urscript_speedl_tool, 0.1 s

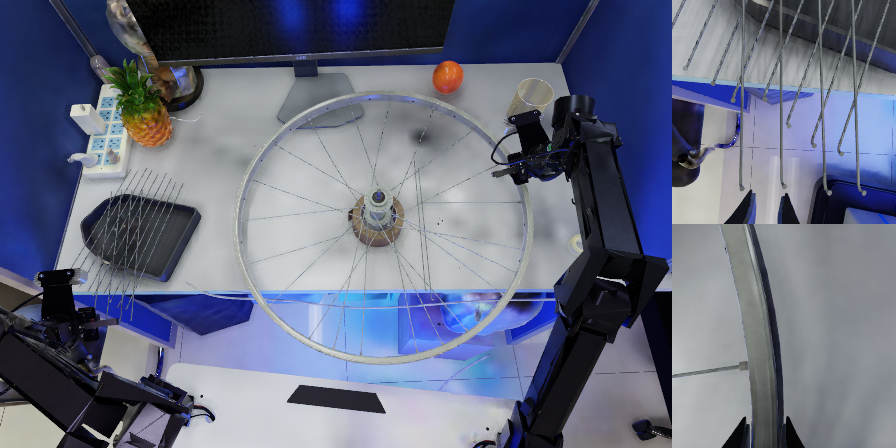R 350 796 474, -12 92 37, 96 1 29, 13. L -472 803 178, -3 89 46, 100 -1 10, 11. Camera 886, -2 91 41, 100 2 0

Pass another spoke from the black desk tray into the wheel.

speedl(in_tool([0.000, 0.000, 0.000, 0.00, 0.00, 0.00]), a=5) # right
rq_move(255) # right
speedl(in_tool([-0.020, -0.034, 0.013, 0.00, 0.01, 0.03]), a=5) # left
rq_move(225) # left
